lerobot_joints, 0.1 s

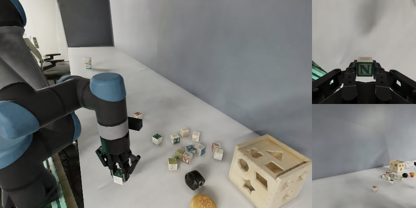R joints -246 -112 143 -121 -90 -99, 236 -200 72, 0 0 -100, 54 -84 0, 28. Camera 94 -568 495, 54 71 -45, 80 -61 0
{"j1.pos": -245.9, "j2.pos": -112.1, "j3.pos": 142.6, "j4.pos": -120.6, "j5.pos": -90.0, "j6.pos": -98.8, "grip.pos": 33}

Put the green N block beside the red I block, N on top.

{"j1.pos": -243.1, "j2.pos": -110.5, "j3.pos": 141.3, "j4.pos": -121.0, "j5.pos": -90.0, "j6.pos": -98.1, "grip.pos": 0}
